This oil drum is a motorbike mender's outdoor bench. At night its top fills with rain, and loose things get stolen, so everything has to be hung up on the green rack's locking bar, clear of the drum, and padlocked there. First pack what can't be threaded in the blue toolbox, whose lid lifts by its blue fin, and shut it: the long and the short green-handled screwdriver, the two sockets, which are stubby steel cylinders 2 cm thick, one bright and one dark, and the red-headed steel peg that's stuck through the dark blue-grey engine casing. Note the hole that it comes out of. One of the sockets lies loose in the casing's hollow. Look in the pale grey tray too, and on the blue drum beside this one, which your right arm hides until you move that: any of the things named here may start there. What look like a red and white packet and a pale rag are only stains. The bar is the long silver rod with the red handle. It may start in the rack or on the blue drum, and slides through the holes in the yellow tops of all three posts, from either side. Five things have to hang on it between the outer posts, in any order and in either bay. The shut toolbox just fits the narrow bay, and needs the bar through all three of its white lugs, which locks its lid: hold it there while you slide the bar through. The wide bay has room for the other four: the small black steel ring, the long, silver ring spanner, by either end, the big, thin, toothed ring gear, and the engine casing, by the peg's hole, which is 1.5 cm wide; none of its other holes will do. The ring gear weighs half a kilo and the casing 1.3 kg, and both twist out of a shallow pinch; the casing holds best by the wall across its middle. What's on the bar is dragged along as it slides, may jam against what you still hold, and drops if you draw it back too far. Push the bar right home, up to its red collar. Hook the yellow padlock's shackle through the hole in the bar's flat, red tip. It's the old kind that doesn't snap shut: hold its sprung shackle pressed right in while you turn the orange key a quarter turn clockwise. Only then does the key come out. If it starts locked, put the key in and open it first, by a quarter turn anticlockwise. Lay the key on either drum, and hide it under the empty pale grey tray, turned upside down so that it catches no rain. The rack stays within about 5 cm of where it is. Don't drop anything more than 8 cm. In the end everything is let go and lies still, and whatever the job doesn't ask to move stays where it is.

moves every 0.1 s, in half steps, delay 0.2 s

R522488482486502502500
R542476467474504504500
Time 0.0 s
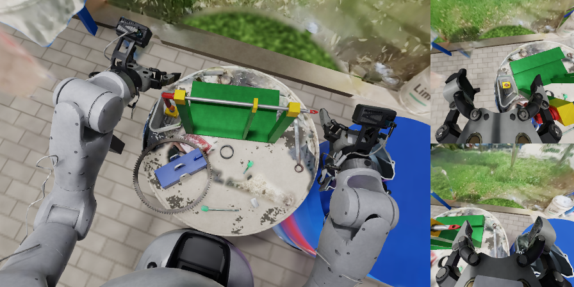C574 R582644315515525596599502484121e561671192 L463644348533558575591502458121e410658250

R557452463474506504500
R557454463474506504500
R558454464473506502500
R558458464472506503500e621424511
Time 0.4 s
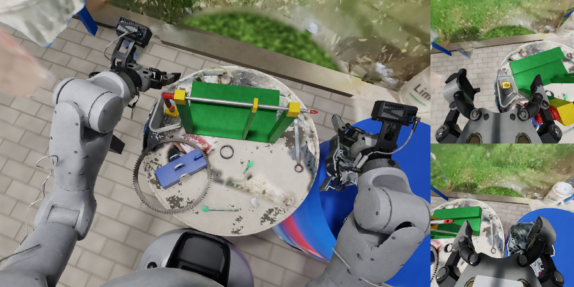C574 R591640307516547587598503481121e571665196 L463644348533558575591502458121e410658250

R558456464472506505500e683374455
R572462456468508498500
R562474470480508492500
R551476475484506495500
